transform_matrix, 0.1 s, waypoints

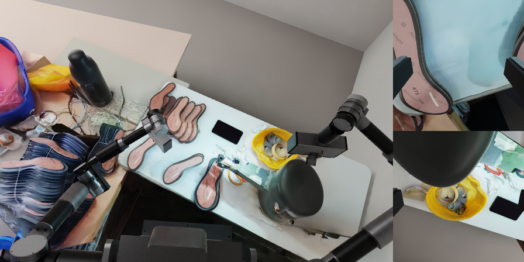R 391 -395 426, 1 0 -100, 4 100 0, 82. L 506 155 127, -6 4 -100, -71 -70 1, 64. Camera 67 -25 1356, 39 1 -92, 6 -100 2
right matrix: -0.999 0.038 0.009 0.391 0.038 0.999 -0.001 -0.395 -0.009 -0.001 -1.000 0.426; gripper: 0.082
left matrix: 0.699 -0.713 -0.056 0.506 -0.712 -0.701 0.038 0.155 -0.066 0.013 -0.998 0.127; gripper: 0.064

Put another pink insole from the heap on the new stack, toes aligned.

right matrix: -0.999 0.038 0.008 0.391 0.038 0.999 -0.001 -0.395 -0.008 0.000 -1.000 0.426
left matrix: 0.643 -0.765 -0.008 0.488 -0.765 -0.643 -0.011 0.096 0.003 0.014 -1.000 0.143
